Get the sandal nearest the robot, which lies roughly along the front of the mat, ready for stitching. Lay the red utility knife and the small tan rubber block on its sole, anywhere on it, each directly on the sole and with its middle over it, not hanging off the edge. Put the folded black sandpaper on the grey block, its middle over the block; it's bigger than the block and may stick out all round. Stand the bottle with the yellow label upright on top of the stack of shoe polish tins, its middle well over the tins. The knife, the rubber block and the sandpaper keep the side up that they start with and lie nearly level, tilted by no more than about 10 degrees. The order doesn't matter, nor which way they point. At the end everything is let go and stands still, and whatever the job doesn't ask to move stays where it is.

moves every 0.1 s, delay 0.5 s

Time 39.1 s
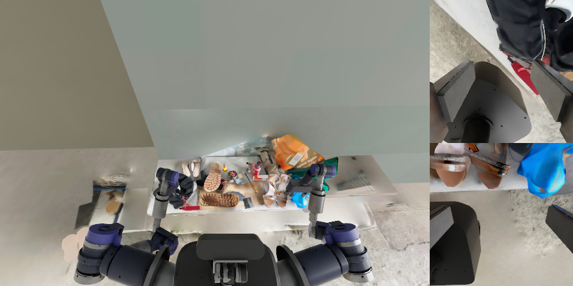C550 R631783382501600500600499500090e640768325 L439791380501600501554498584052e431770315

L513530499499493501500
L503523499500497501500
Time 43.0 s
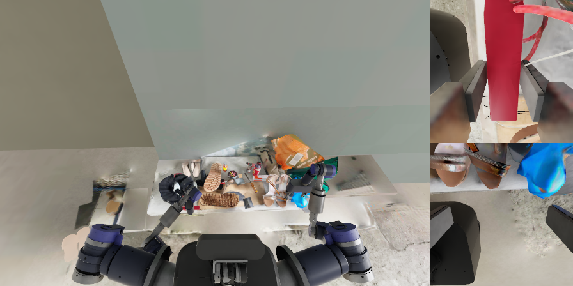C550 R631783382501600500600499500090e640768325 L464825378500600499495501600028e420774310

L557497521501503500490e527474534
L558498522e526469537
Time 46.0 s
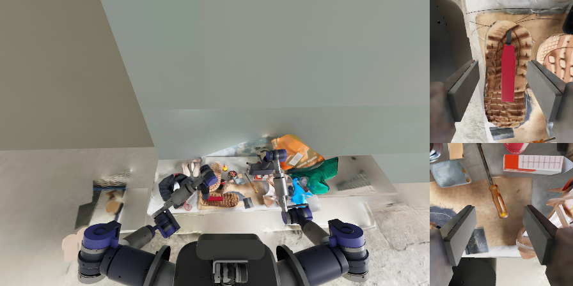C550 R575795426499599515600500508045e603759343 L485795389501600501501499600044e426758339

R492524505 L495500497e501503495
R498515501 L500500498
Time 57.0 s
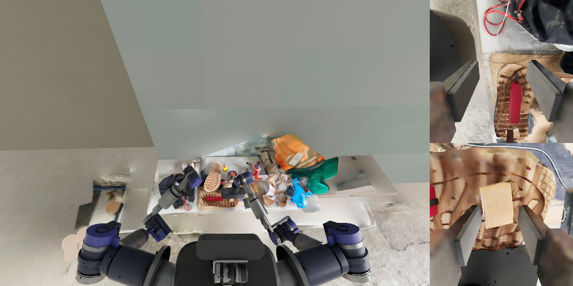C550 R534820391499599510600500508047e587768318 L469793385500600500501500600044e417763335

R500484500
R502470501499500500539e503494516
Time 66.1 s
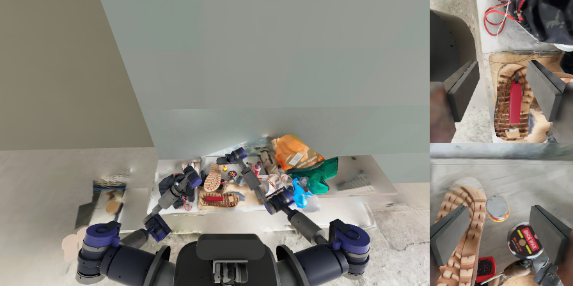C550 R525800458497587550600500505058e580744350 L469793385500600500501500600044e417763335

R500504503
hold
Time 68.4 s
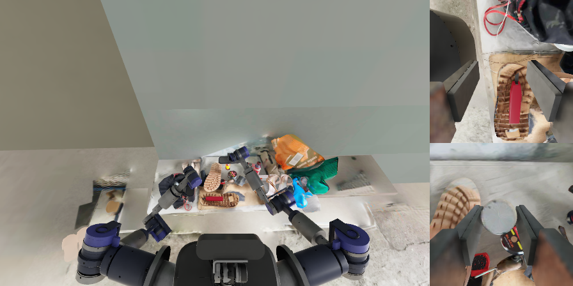C550 R532795454498587550600500504030e585749347 L469793385500600500501500600044e417763335

R500505499
hold
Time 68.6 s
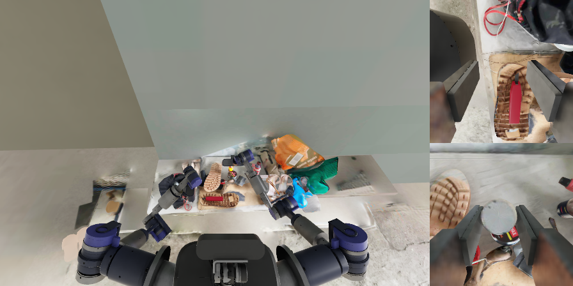C550 R537798450498587549600500504030e588754344 L469793385500600500501500600044e417763335

hold
hold
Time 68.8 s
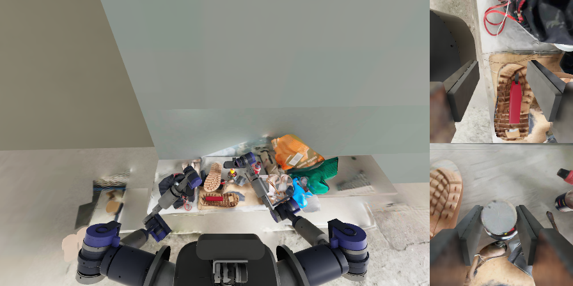C550 R539801448498587549600500504030e590756343 L469793385500600500501500600044e417763335

R500502500
R500504500
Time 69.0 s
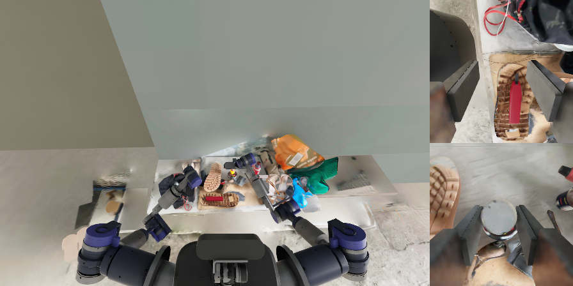C550 R539801448498587549600500504030e590756342 L469793385500600500501500600044e417763335

R500502500500500500526
R500501500500500500526
R500500500500500500518
hold
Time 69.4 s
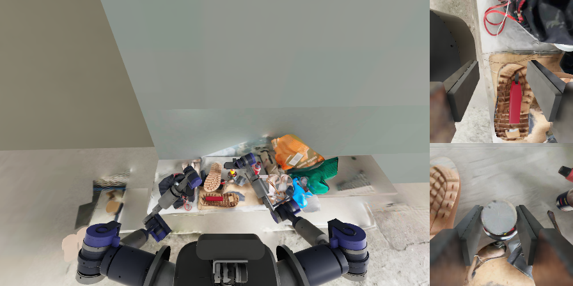C550 R538801449498587549600500504030e590756342 L469793385500600500501500600044e417763335

hold
hold
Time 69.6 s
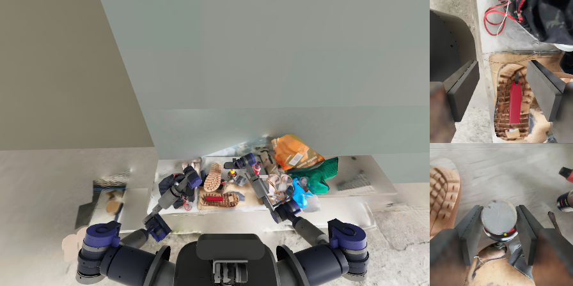C550 R538802449498587549600500504036e590756342 L469793385500600500501500600044e417763335

hold
hold
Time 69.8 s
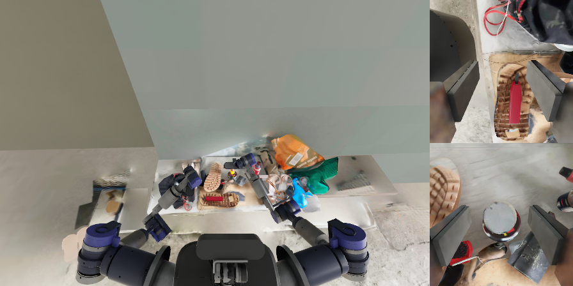C550 R538802449498587550600501504055e590756342 L469793385500600500501500600044e417763335

R500495496
R500489493
R503478486
R507469480
R520470478
R530475477
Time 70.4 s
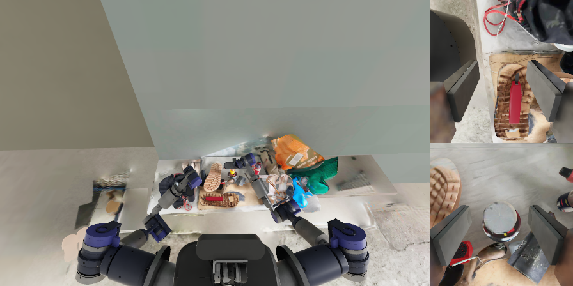C550 R538801448498587549600501504054e590756342 L469793385500600500501500600044e417763335

R532483480
R528487484
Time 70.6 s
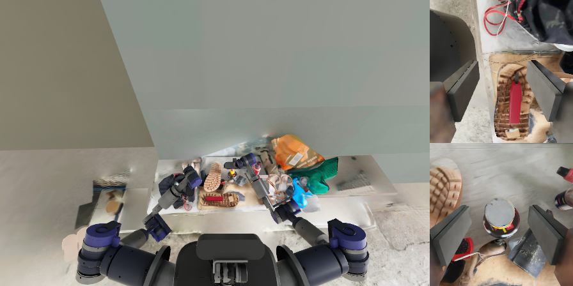C550 R539797446498587549600501504054e591757341 L469793385500600500501500600044e417763335

R520493490
R512496494
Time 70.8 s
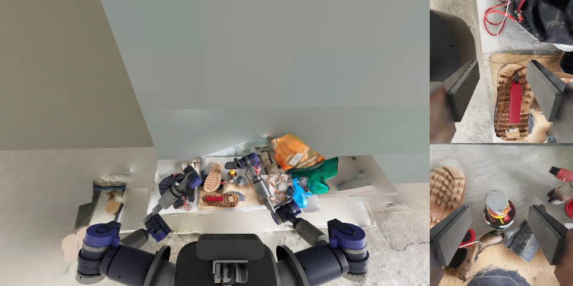C550 R542790441497587550600501504054e593759340 L469793385500600500501500600044e417763335

R505497497
hold
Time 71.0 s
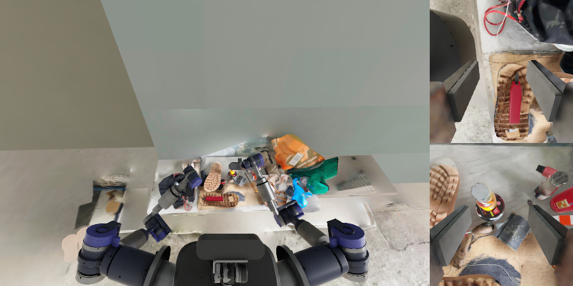C550 R549785437498587550600501504054e597761338 L469793385500600500501500600044e417763335

hold
hold
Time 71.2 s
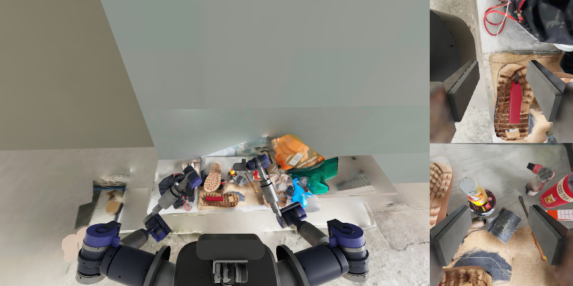C550 R554783435498587550600500504054e599762337 L469793385500600500501500600044e417763335

hold
hold
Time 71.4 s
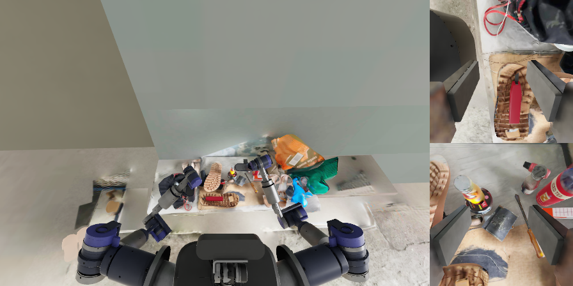C550 R555783434498587550600500504054e600763337 L469793385500600500501500600044e417763335

hold
hold
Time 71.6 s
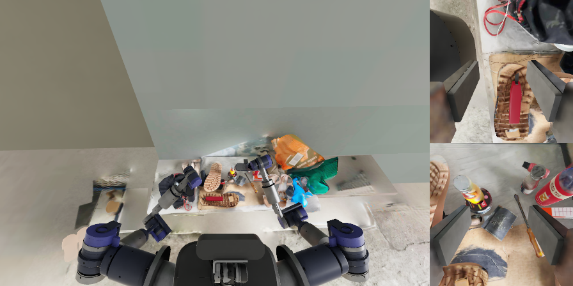C550 R555783434498587550600500504054e600763337 L469793385500600500501500600044e417763335

hold
hold
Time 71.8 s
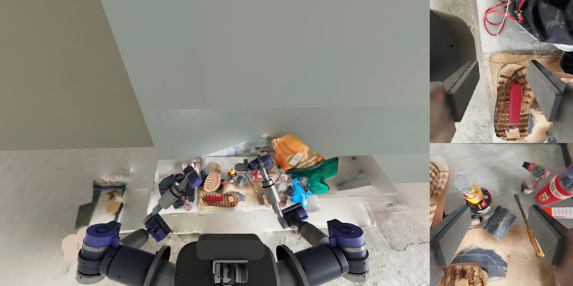C550 R555783434498587550600500504054e600763337 L469793385500600500501500600044e417763335

hold
hold
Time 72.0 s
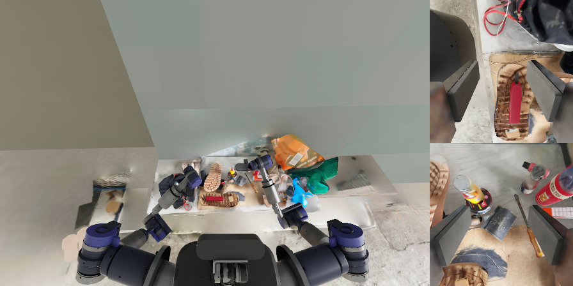C550 R555783434498587550600500504054e600763337 L469793385500600500501500600044e417763335

hold
hold
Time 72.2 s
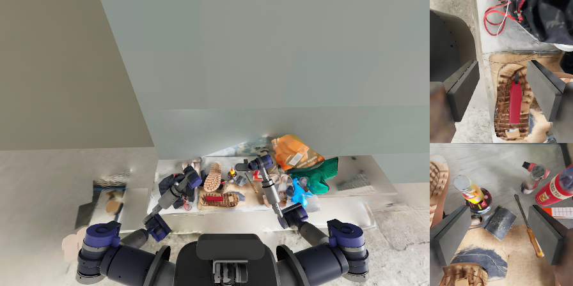C550 R555783434498587550600500504054e600763337 L469793385500600500501500600044e417763335

done
